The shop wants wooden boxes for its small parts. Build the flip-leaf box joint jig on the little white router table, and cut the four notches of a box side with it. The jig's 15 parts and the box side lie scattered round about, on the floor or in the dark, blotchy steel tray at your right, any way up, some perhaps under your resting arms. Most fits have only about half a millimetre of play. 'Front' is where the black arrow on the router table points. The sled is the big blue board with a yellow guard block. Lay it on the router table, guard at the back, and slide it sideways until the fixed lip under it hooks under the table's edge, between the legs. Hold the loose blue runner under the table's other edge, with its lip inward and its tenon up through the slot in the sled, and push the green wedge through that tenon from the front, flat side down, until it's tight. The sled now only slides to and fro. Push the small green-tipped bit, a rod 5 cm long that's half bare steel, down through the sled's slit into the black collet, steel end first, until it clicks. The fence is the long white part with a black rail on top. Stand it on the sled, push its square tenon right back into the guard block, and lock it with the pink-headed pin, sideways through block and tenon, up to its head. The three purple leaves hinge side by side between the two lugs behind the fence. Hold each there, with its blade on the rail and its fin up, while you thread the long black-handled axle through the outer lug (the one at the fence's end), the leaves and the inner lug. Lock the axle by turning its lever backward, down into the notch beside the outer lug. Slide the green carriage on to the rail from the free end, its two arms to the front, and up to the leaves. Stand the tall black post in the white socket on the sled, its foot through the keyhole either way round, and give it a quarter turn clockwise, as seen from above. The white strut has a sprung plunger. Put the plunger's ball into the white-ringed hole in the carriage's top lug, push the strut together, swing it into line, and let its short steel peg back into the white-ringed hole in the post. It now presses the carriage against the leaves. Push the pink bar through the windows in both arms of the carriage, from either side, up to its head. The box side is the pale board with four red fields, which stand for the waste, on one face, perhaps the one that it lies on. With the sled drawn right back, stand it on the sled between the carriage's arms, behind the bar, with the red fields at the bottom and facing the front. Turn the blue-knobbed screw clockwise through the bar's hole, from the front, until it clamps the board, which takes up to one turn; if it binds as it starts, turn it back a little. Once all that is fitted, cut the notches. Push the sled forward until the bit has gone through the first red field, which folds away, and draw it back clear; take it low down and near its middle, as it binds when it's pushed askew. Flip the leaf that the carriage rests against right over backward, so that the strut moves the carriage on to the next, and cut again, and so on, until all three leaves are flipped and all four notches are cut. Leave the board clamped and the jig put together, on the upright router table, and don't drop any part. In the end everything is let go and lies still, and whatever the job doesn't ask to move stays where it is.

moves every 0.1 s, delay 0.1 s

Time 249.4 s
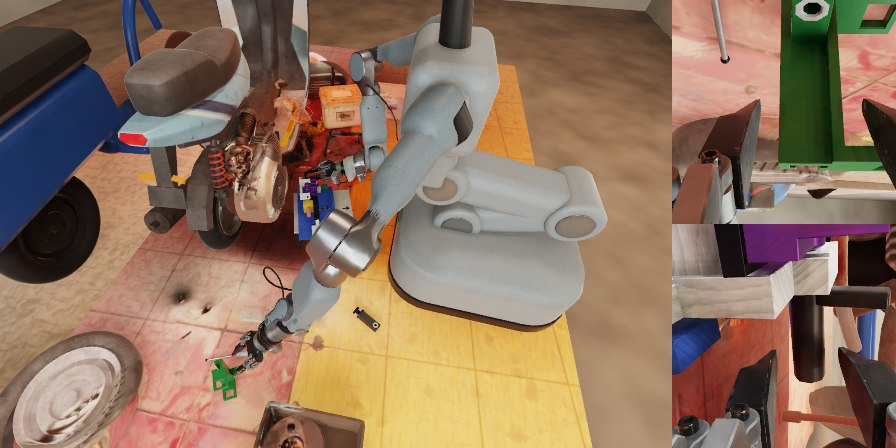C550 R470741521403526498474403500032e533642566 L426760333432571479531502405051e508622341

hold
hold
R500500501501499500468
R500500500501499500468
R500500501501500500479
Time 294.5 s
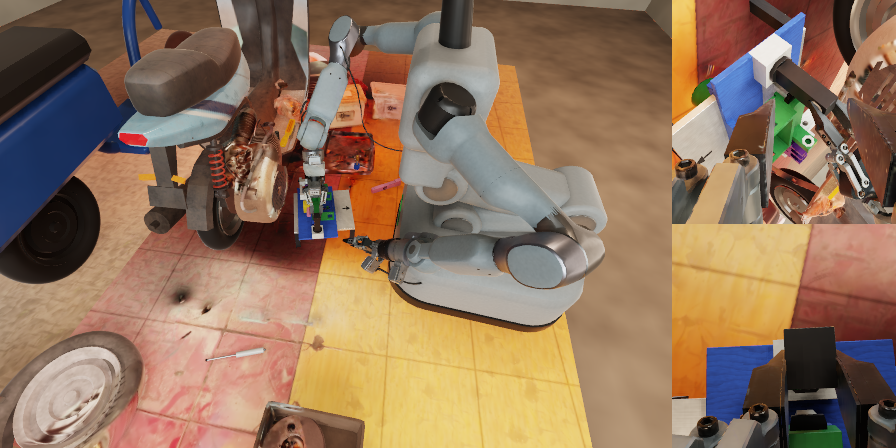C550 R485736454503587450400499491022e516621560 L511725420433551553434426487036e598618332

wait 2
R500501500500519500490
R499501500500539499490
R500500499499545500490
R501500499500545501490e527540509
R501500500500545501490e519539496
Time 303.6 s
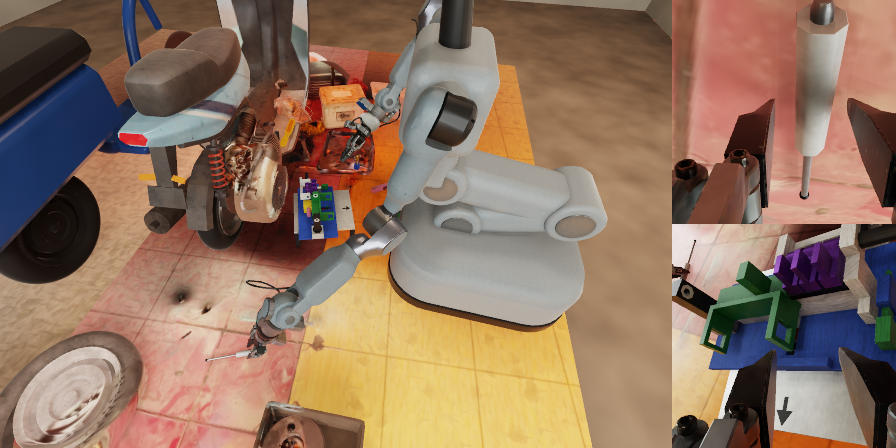C550 R508720519440556442472553580033e599607596 L430782349451587493517501401036e536684404

L500500500500500499464
L499499500500499500475
L500499498500499500485
L500500499500500500485
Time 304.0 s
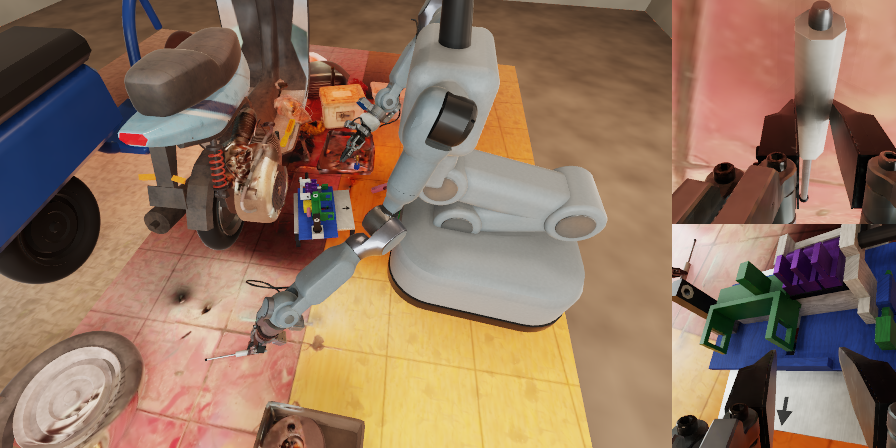C550 R508720519440556442472553580033e599607596 L430782349452587492517501401017e536684405

L500500499500500500485
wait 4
L500480500
L500460500
L497467498
L497487498
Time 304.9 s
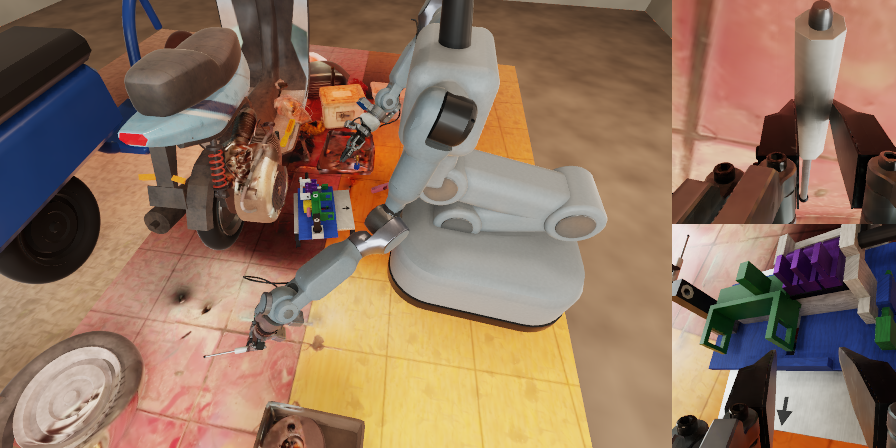C550 R508720519440556442472553580033e599607596 L430771349451587492518501402017e538685406

L502501502
L502503503
L502502502
L502502502
L501501502
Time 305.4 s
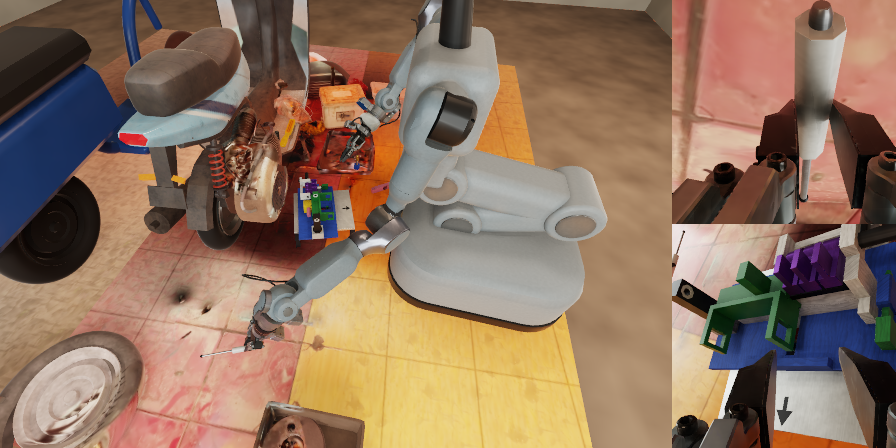C550 R508720519440556442472553580033e599607596 L430772349451587492517501402017e538685406

hold
hold
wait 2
L513490509500512499490
L527480519501523497490
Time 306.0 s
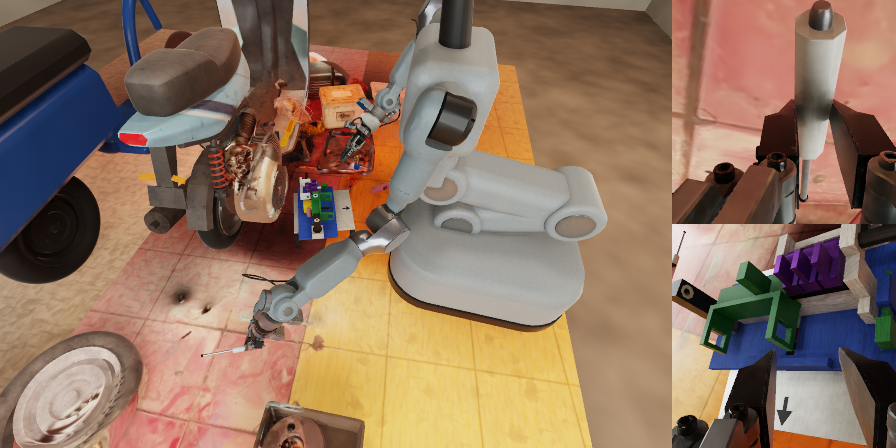C550 R508720519440556442472553580033e599607596 L431771353451587498510503401017e543685404

L539470518499522497490
L540464522499518498490
L541464528500517499490
L541463525499516499490
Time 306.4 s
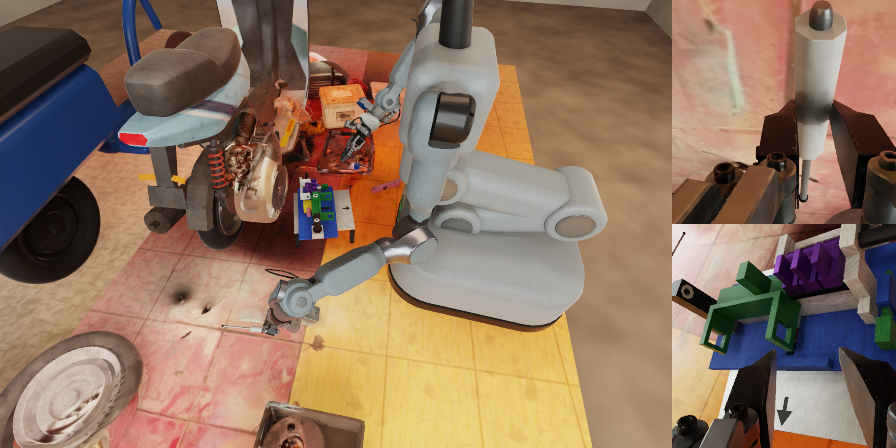C550 R508720519440556442472553580033e599607596 L448758363456589512481504402017e561686395

L542463525499517499490
L541463527499518499490e540490483
L537467524500522498490e531487471
L532470522501525498490
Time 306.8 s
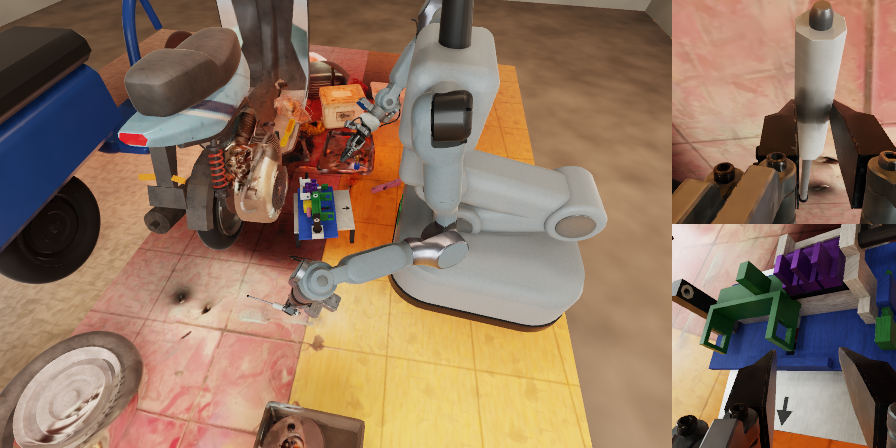C550 R508720519440556442472553580033e599607596 L466745375464590525456507411017e577683387

L517483508499515499490
L505496502499504499490e504495488
Le501498495
L500500498
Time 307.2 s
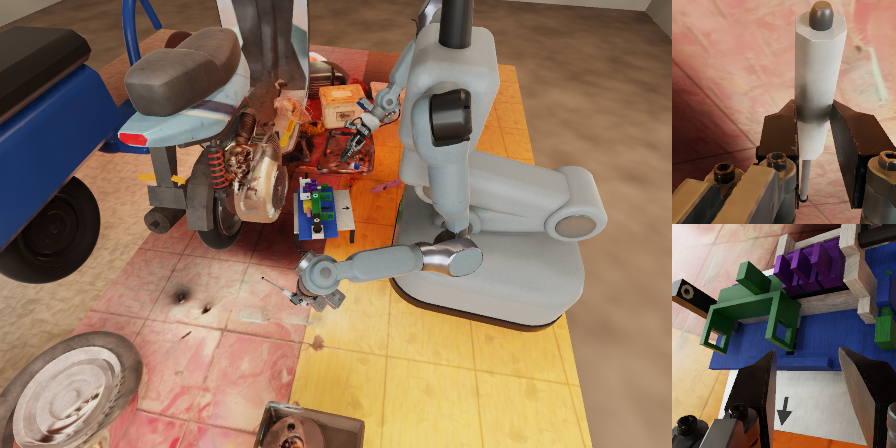C550 R508720519440556442472553580033e599607596 L470740378469591529444507417017e580679379

hold
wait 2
L503498519502509496490
L506495539503518493490
L506493552503518493490
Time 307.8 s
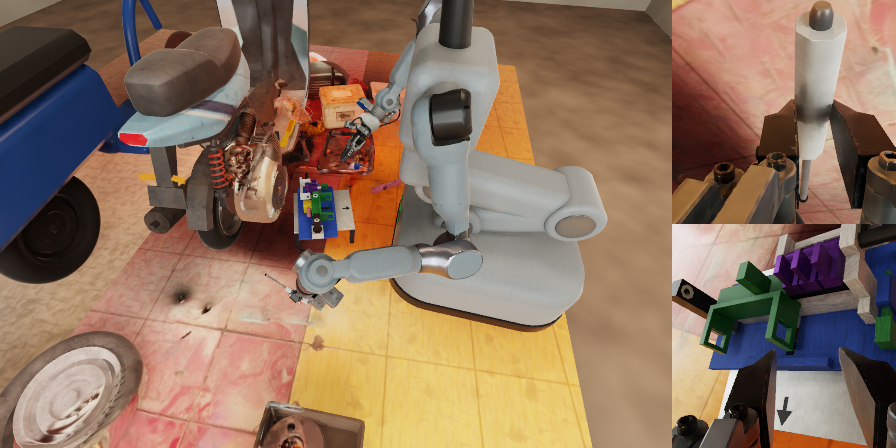C550 R508720519440556442472553580033e599607596 L472740385478591534435512425017e577678374

L508493557503515493490e482491474
L507492557504518493490e472487466
L507493550503521492490
L504497528502513494490
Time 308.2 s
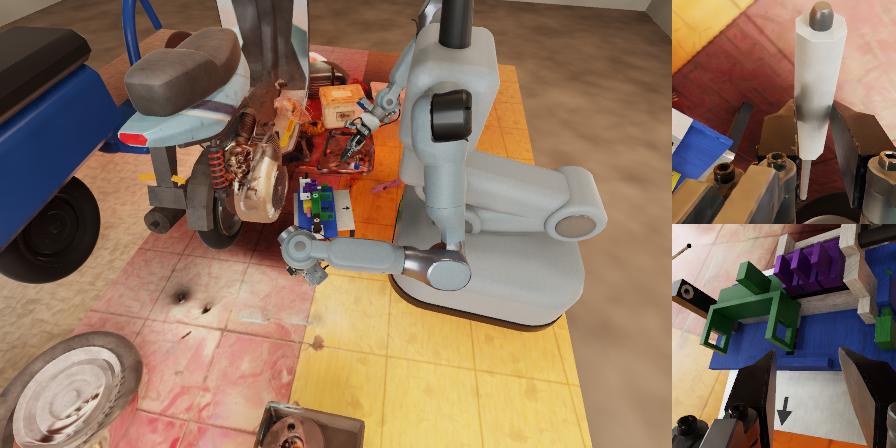C550 R508720519440556442472553580033e599607596 L475737407497591542420523444017e569674364

L501500508500504498490
hold
hold
hold
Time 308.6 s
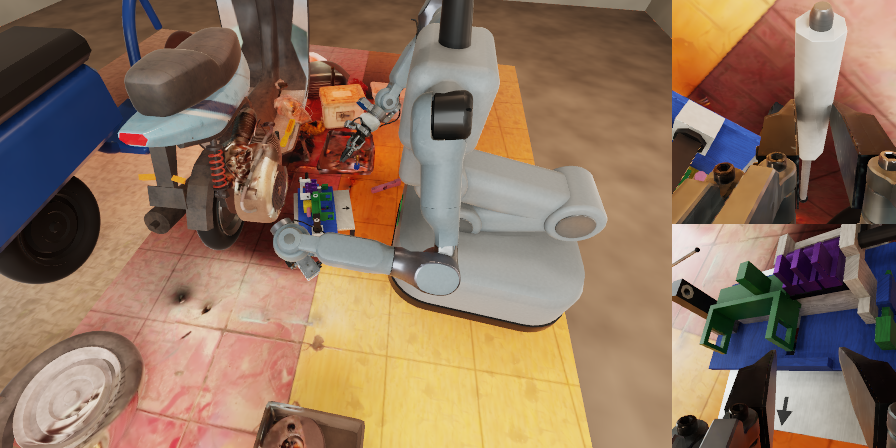C550 R508720519440556442472553580033e599607596 L475737409500591542419525447017e569673362

hold
L516499487499496509490
L531499473497492517490
L528500479498494511490
L511498492499498503490
L498497498
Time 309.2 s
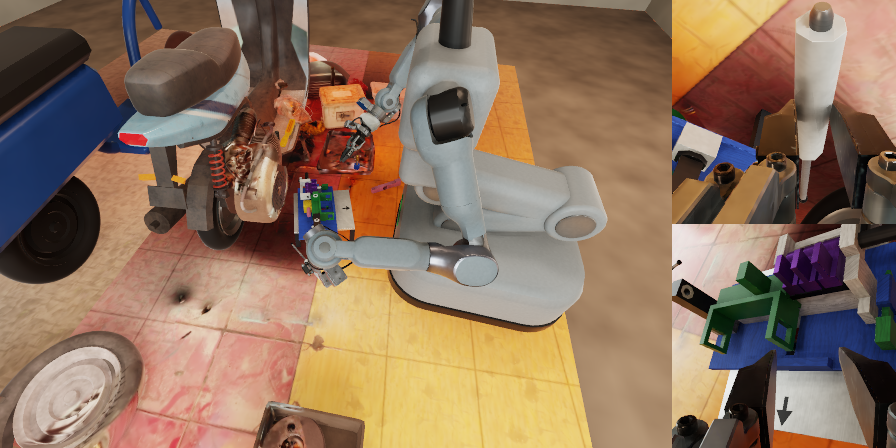C550 R508720519440556442472553580033e599607596 L483737402484590540420511441017e586672366

hold
hold
hold
L500495488487503502490
L501490476475506504490
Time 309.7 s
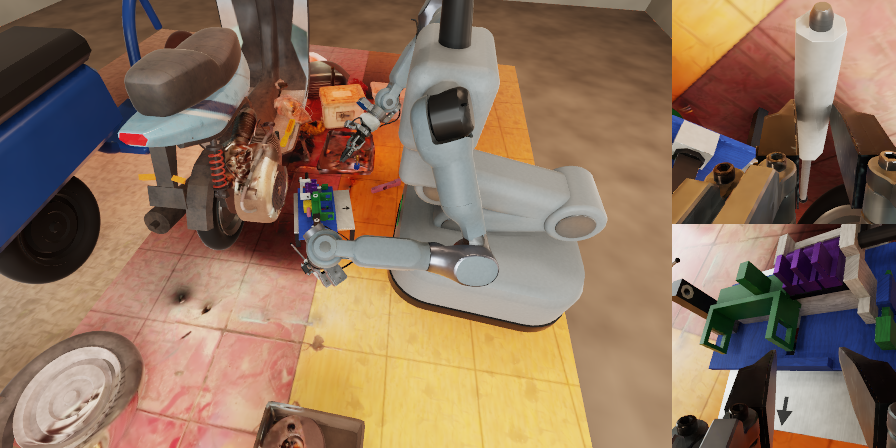C550 R508720519440556442472553580033e599607596 L483737399483593532420506441017e586671365

L501484479472510506490
L502485481472512506490
L502486486473512506490
L500486486473512506490e502504508
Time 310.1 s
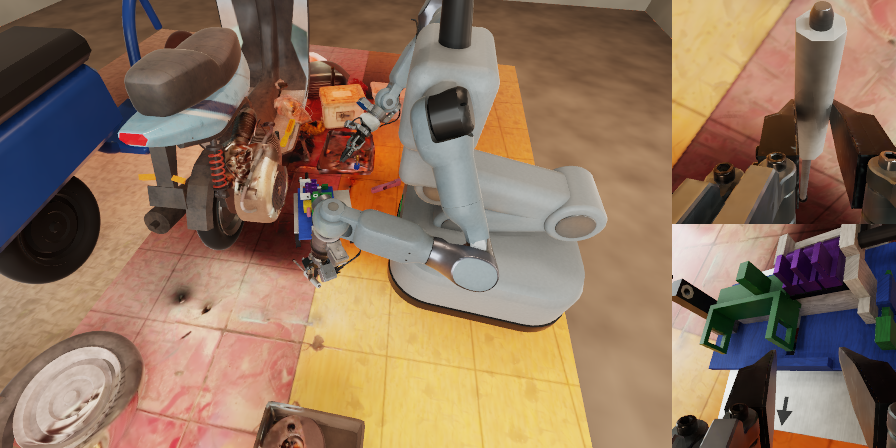C550 R508720519440556442472553580033e599607596 L483731386476597491413475458017e585668360

L502488488474513505490e503501504
L501489488475513505490
L503491488475515505490
L504492488474516504490e517498507
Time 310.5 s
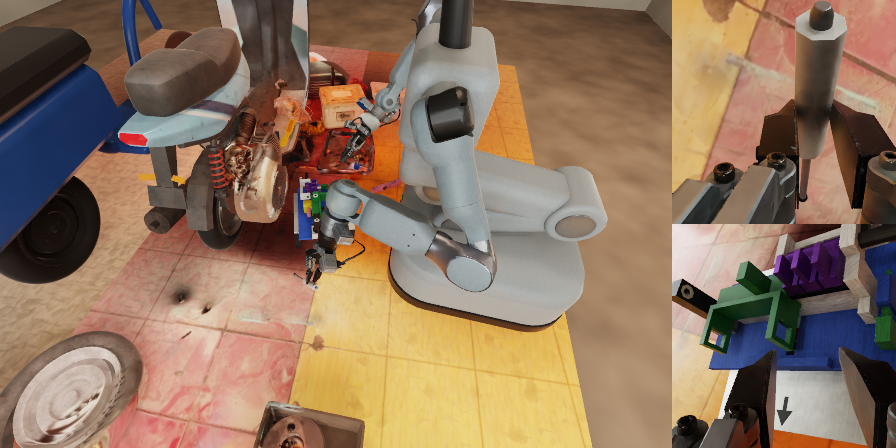C550 R508720519440556442472553580033e599607596 L482725379463584460411455489017e587668361

L504494489474516503490e526500517
L505497490476515503490
L504497488475516503490
L505497488475517503490e529487505
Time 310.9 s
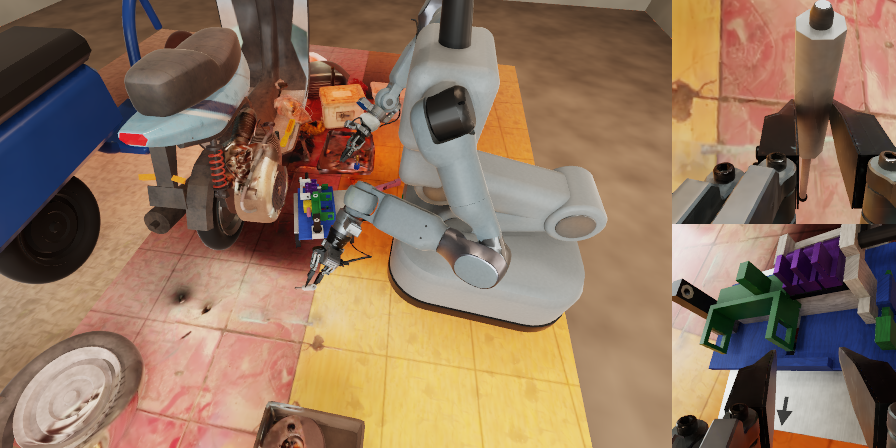C550 R508720519440556442472553580033e599607596 L482720373446561442417452527017e594665362

L505498490475518502490e534486510
L508500488475517501490
L504500489475518501490
L503500491476519501490e518481494
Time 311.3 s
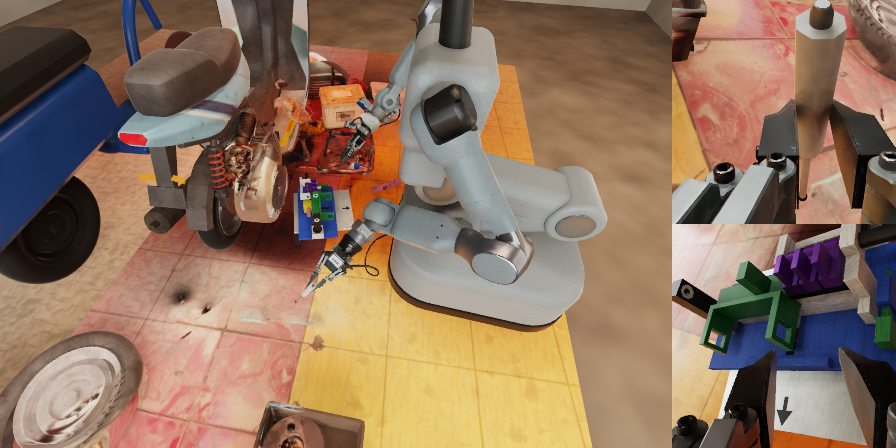C550 R508720519440556442472553580033e599607596 L482716369427535441432465564017e603658360

L503500492476519501490e520482497
L506501489476518501490
L503500491475519501490
L503500492475520500490e504481486
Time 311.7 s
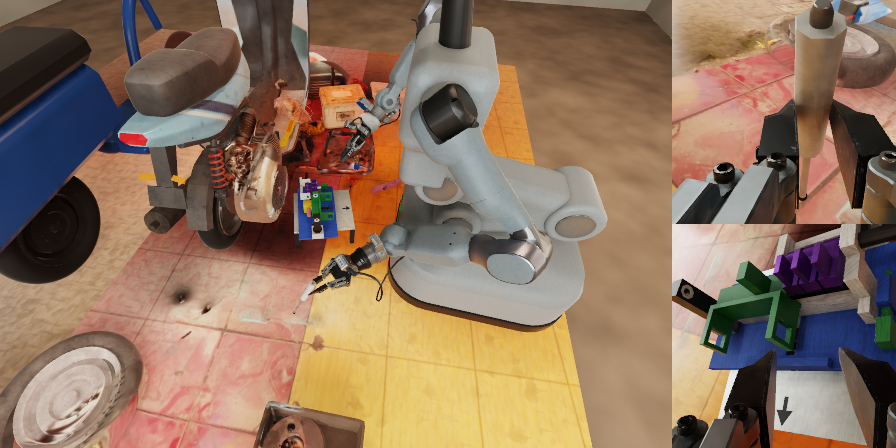C550 R508720519440556442472553580033e599607596 L481714367411514457455490589017e606650355

L503501493476520500490e504482487
L503501492476519500490
L501501494476520500490
L501501496476520500490
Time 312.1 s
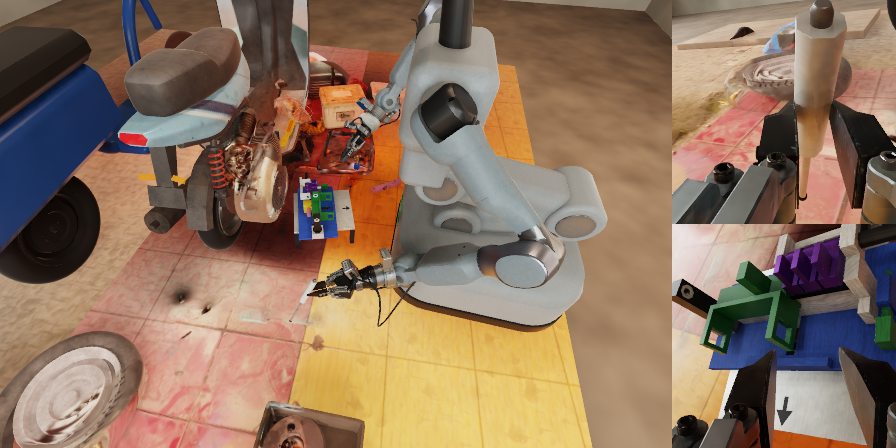C550 R508720519440556442472553580033e599607596 L481713367401501483484522596017e605643348

L501502496476520500490
L501503497477520499490
L501502496486512499490
L501502496496503499490
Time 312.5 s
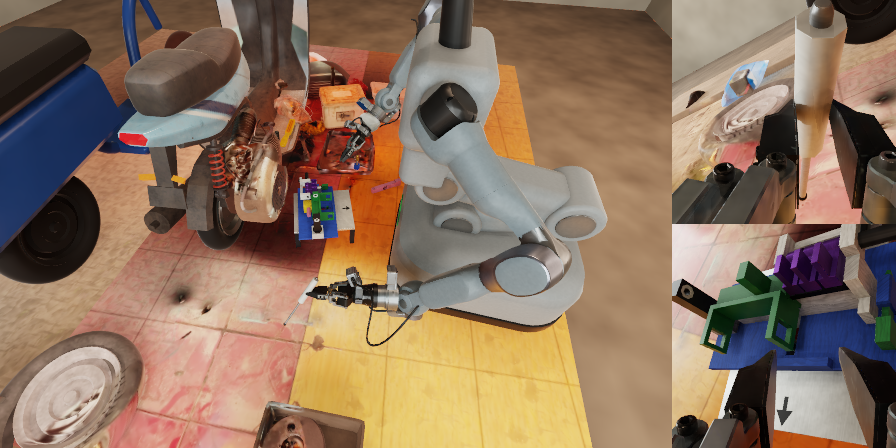C550 R508720519440556442472553580033e599607596 L481713367400500509508550586017e601637341

L502501499
L501501499
hold
hold
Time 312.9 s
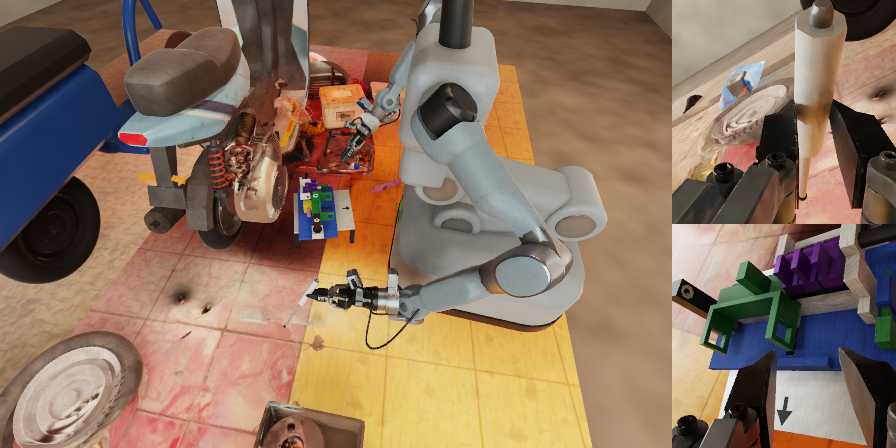C550 R508720519440556442472553580033e599607596 L482713367400501509508550587017e599634339

L500500502490509500490
L500500504480518500490
L499502500476520500490
L500503502477520500490
L500503503477521500490e465472476
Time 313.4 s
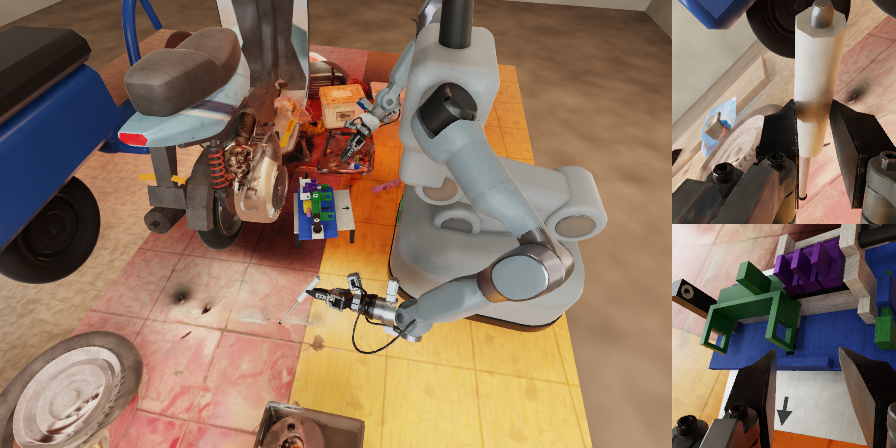C550 R508720519440556442472553580033e599607596 L482714370407507536529573562017e591627332

L499503503477521500490e459468475
L499504506477521500490
L501504508477521501490
L500504509477521501490
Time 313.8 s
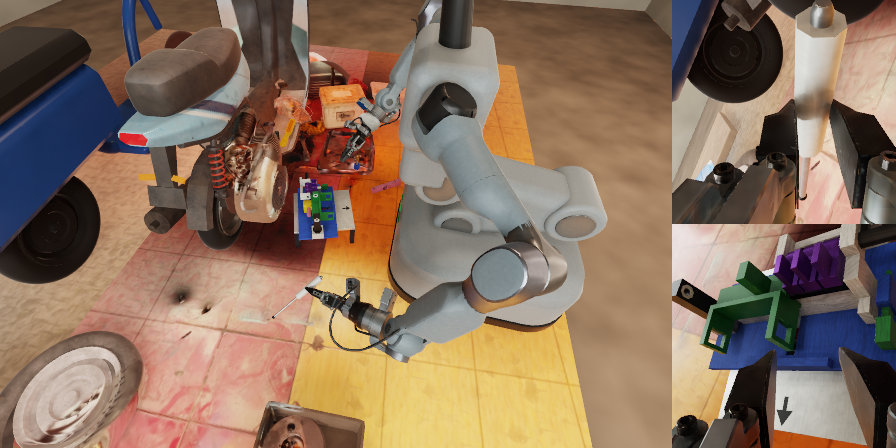C550 R508720519440556442472553580033e599607596 L482715373422523558542588522017e577615325

L499503511478521501490e458467489
L499503513479522502490e461469492
L501505515478523502490
L500506514478522503490
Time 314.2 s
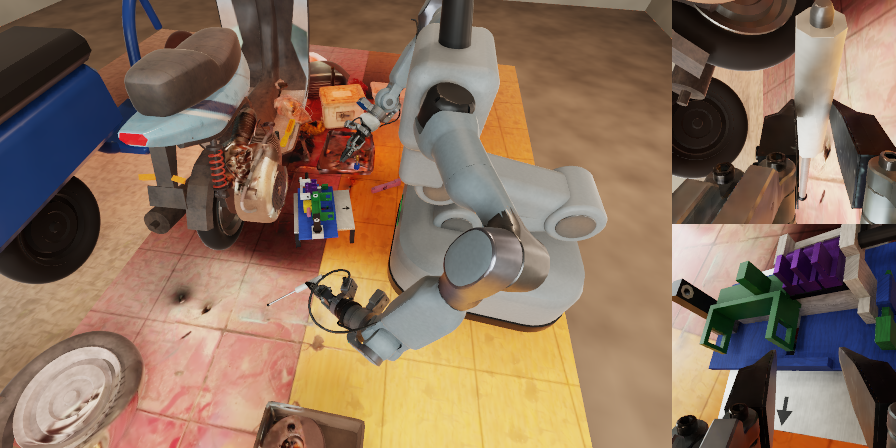C550 R508720519440556442472553580033e599607596 L482718378443543570540589478017e564604321

L498504516480522504490
L497503518480522504490
L496503519480523504490e502501500
L496503522482524505490e496504500
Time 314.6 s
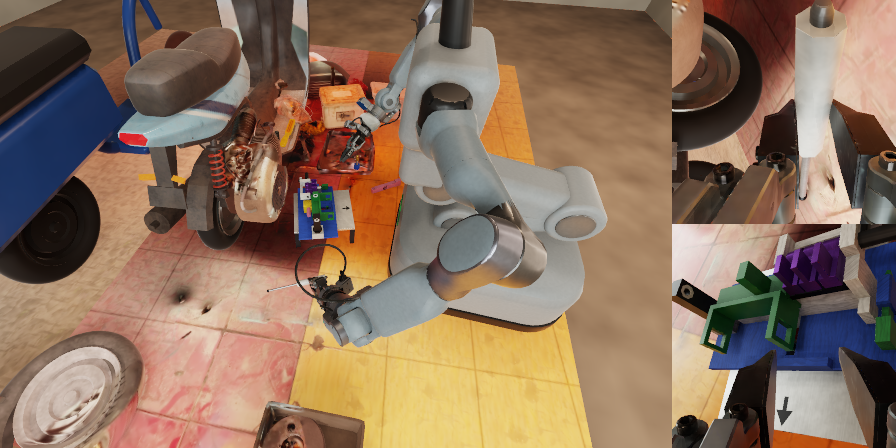C550 R508720519440556442472553580033e599607596 L483722384465564569523577440017e560600321

L493503522483523507490
L495505524483524507490
L497506526483525506490
L498507528484526506490
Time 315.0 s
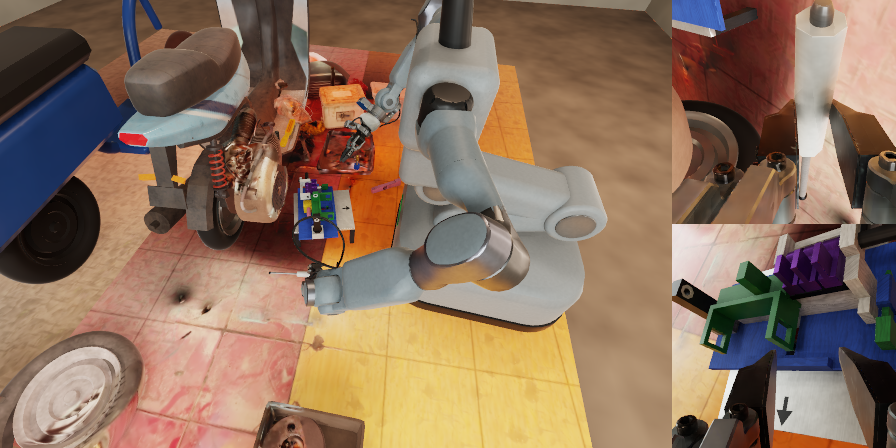C550 R508720519440556442472553580033e599607596 L482726391481579559491558419017e553601322

L498508529485526507490
L498509530486526507490
L499510531487527507490
L498511532488528507490
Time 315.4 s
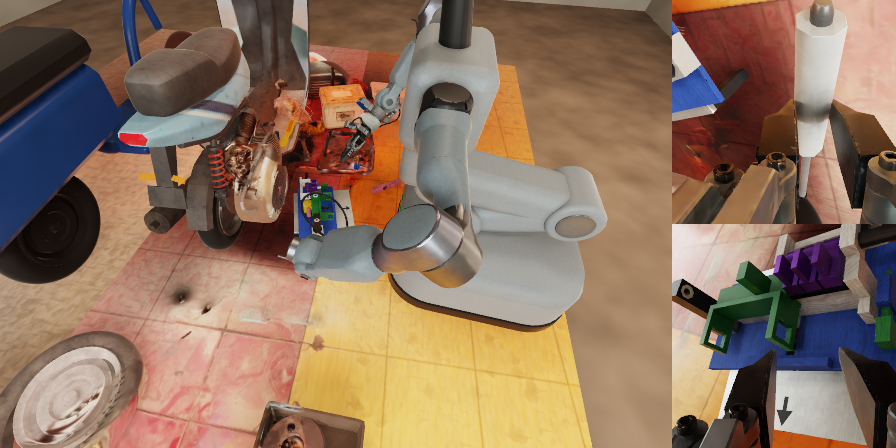C550 R508720519440556442472553580033e599607596 L481731402493589545454537419017e535600325

L500512532489529506490
L502508519494517503490e460493517
L502503506499504500490e485494507
L501502496
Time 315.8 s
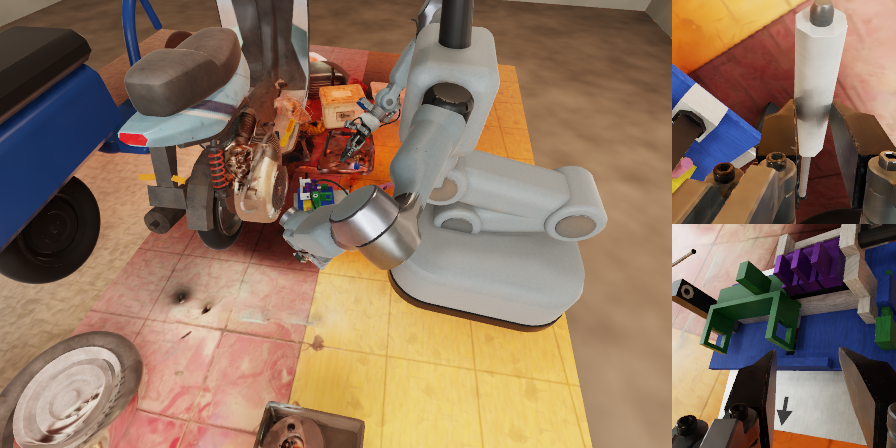C550 R508720519440556442472553580033e599607596 L481734411499593537433527430017e519599331

hold
hold
hold
L502490513500511501490
L505481527500523501490
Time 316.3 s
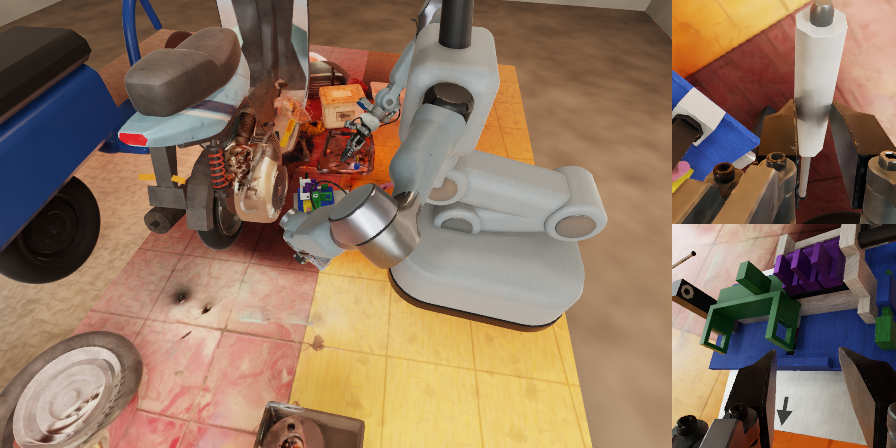C550 R508720519440556442472553580033e599607596 L482733411501593536429526434017e516598333

L505473544501524500490
L505470550500521500490e456476531
L506474556500521501490e448471543
L507479555500522501490
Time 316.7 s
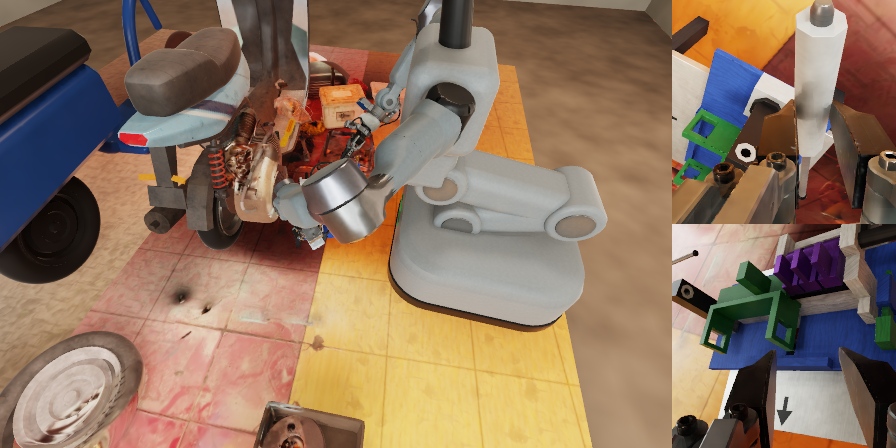C550 R508720519440556442472553580033e599607596 L484722431512593534412526461017e502592344

L507493546500519500490
L503503540500517500490e459487554
L501512526500512500490e468491547
L498515515499507500490
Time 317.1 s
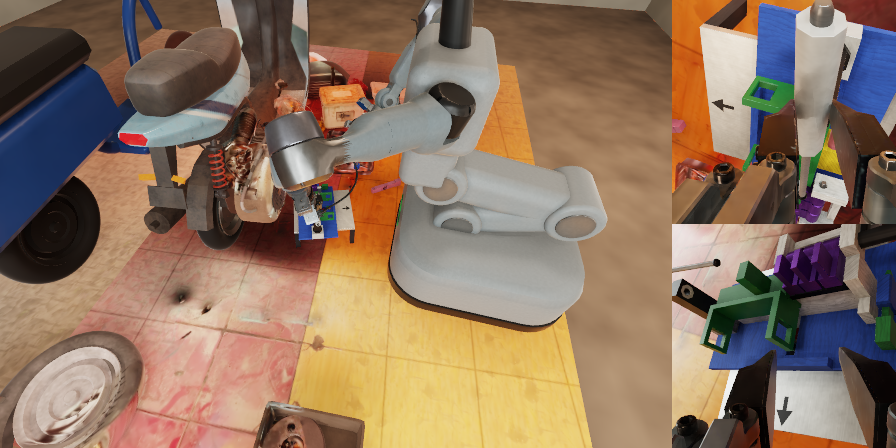C550 R508720519440556442472553580033e599607596 L486722448520593531405526484017e487587361

L498514506
L500509507
L500504504
L500502502
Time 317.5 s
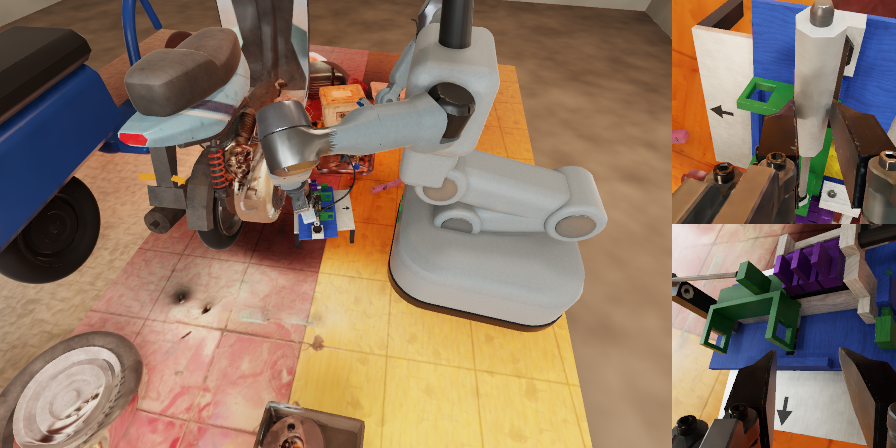C550 R508720519440556442472553580033e599608596 L486726450521593530405527485017e482587368

Le499497504
Le499497504
hold
hold
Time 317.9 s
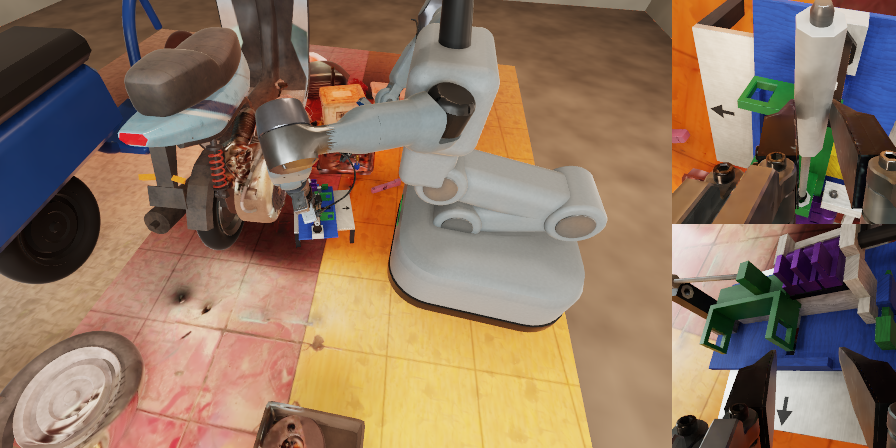C550 R508720519440556442472553580033e599608596 L486726450521593530405527485017e482587369

hold
L500500502
L500501503501500500490
L501502504
L502502503
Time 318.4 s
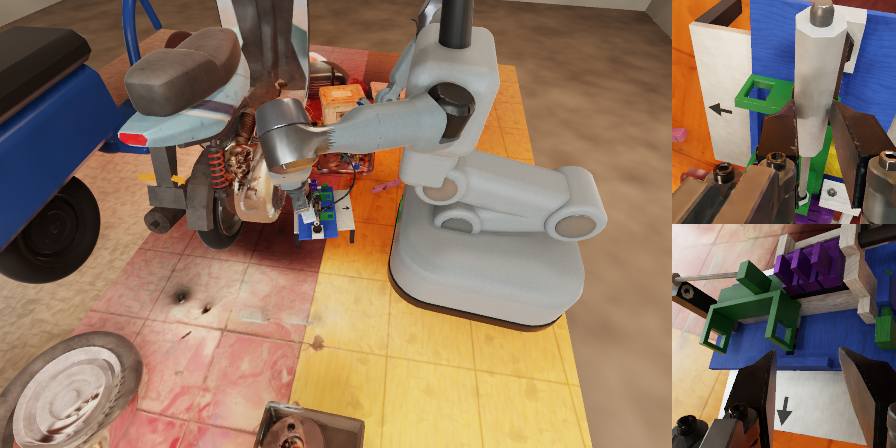C550 R508720519440556442472553580033e599608596 L486726451521593530405526485017e482587369

L502501504
L501501504
L500501505
L500500506
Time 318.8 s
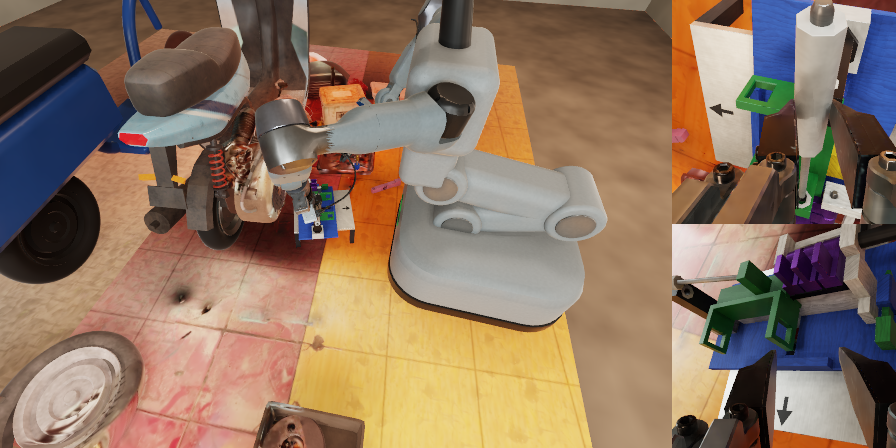C550 R508720519440556442472553580033e599608596 L486727452521593530405527485017e481588370

L500500505
L500501504
L500501505
L499500506e497497508
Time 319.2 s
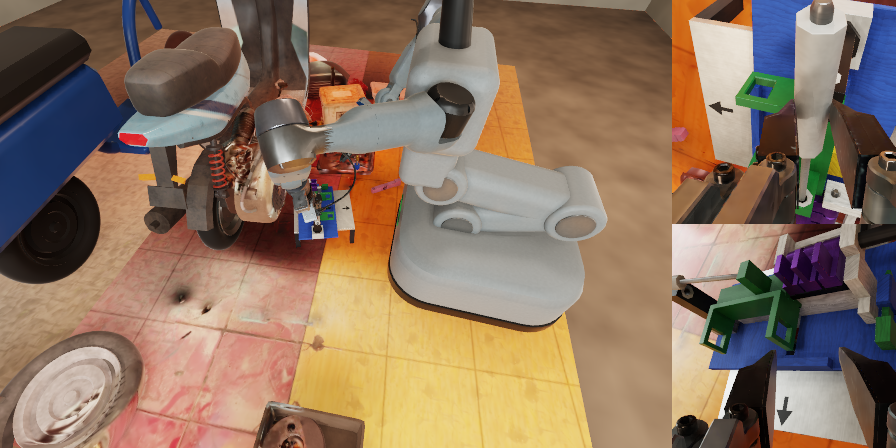C550 R508720519440556442472553580033e599608596 L486727453521593530405527485017e481588371

L499500506e497496508
L499500506
L499502513
L498503521
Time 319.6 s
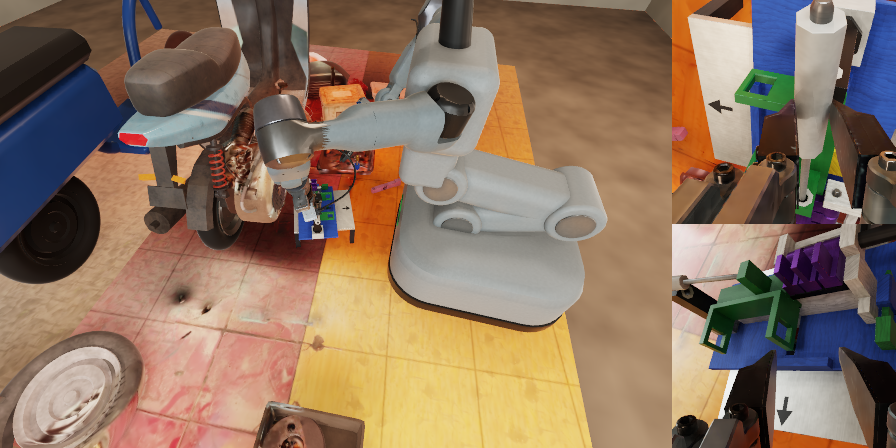C550 R508720519440556442472553580033e599608596 L486728454522593530405527485017e479588375

L497504525
L497504526
L497505526
L497505525
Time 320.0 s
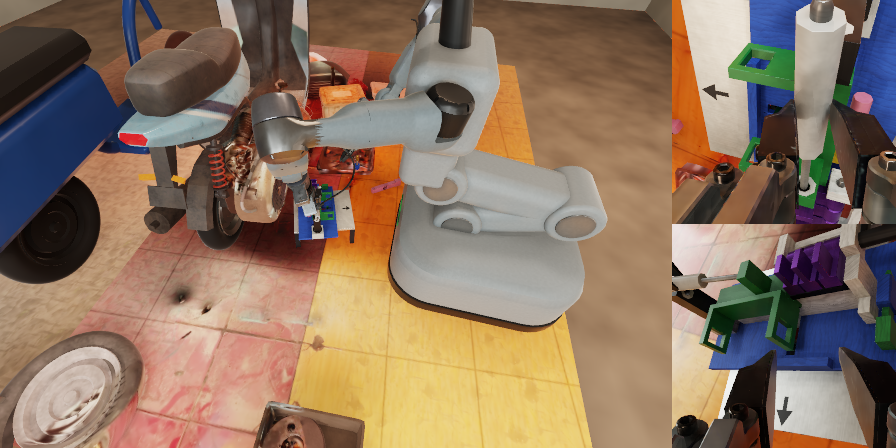C550 R508720519440556442472553580033e599608596 L485730463522593530405527485017e477591381

L498503517e495500516
L498503515e496499515
L498503515
L498503515
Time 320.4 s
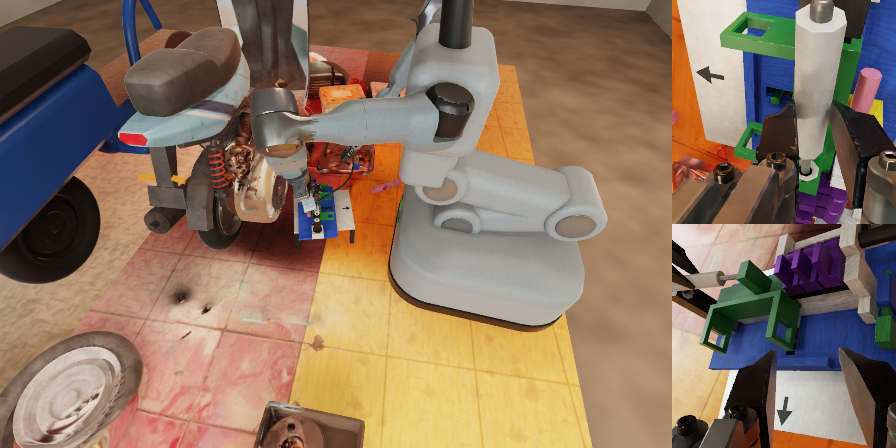C550 R508720519440556442472553580033e599608596 L485731468522593530405527485017e475592386

L499503511
L499502509502500500490
L499502509
L499501511
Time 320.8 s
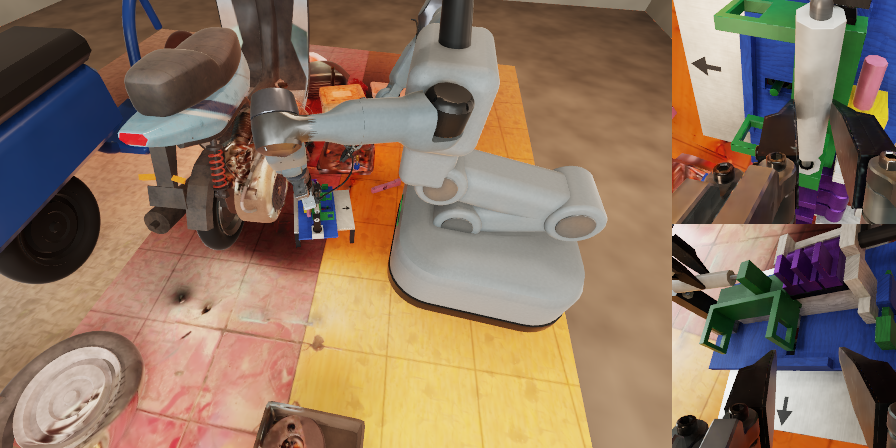C550 R508720519440556442472553580033e599608596 L485732471522593531405527485017e474593389

L499501512
L499501511
L499500511
L499500509e498498508
